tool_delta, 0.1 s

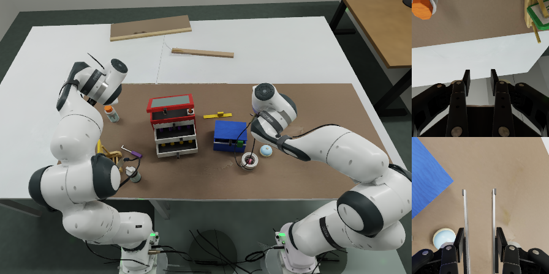R 270 908 664, 21 91 37, 64 -41 65, 44. L -567 851 687, -68 73 3, -13 -7 -99, 33. Camera 1130, -1 86 51, 100 1 0

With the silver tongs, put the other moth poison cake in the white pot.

R513509550513514535500 L500500500500500500501
